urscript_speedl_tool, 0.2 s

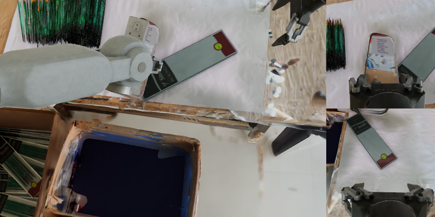R 270 872 540, -41 91 4, 11 0 99, 101. L -59 926 479, 5 88 48, 96 9 -26, 76. Camera 999, 0 94 35, 100 0 0

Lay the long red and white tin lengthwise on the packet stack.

speedl(in_tool([0.000, 0.000, 0.000, 0.00, 0.00, 0.00]), a=5) # right
rq_move(0) # right
speedl(in_tool([0.072, 0.182, 0.020, -0.57, 0.10, 1.06]), a=5) # left
rq_move(93) # left
